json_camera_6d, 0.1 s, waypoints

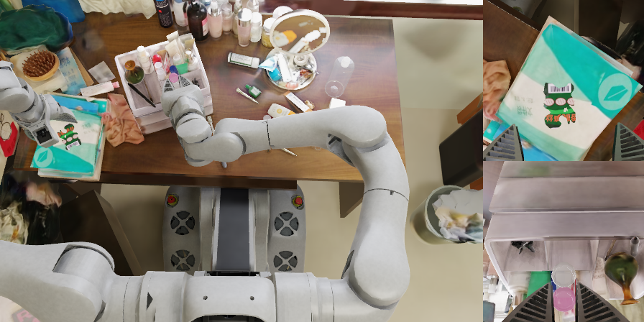R -181 -216 1217, -26 -54 80, -95 30 -11, 23. L -516 -91 1239, -10 18 98, -87 46 -17, 101. Camera 1306, 1 -32 -95
{"right": {"position": [-0.181, -0.216, 1.217], "rotation": [0.182, 0.788, 0.588, -0.947, 0.301, -0.111], "gripper": 0.023}, "left": {"position": [-0.516, -0.091, 1.239], "rotation": [0.477, 0.872, -0.109, -0.873, 0.457, -0.171], "gripper": 0.101}}

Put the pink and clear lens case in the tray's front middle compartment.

{"right": {"position": [-0.189, -0.213, 1.219], "rotation": [0.181, 0.793, 0.581, -0.947, 0.300, -0.114], "gripper": 0.020}, "left": {"position": [-0.517, -0.091, 1.238], "rotation": [0.482, 0.870, -0.106, -0.870, 0.461, -0.175], "gripper": 0.103}}
